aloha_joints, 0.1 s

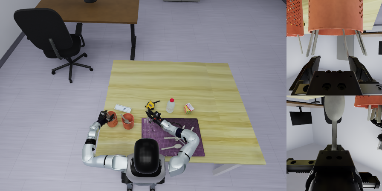R joints -75 -49 99 -1 86 -29 -7, 368 26 197, 62 78 -2, -78 62 -1, 9. L joints -12 76 -16 8 -69 11 -27, 354 294 157, 88 -35 -31, 37 93 0, 56. Camera -184 20 1184, 57 4 -82, 9 -100 1
[-0.214, 1.329, -0.285, 0.137, -1.205, 0.187, -0.464, 0.70, -1.306, -0.856, 1.725, -0.018, 1.505, -0.501, -0.126, 0.11]

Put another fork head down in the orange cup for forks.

[-0.317, 1.268, -0.318, 0.079, -1.221, 0.273, -0.416, 0.71, -1.306, -0.856, 1.725, -0.018, 1.505, -0.501, -0.126, 0.00]
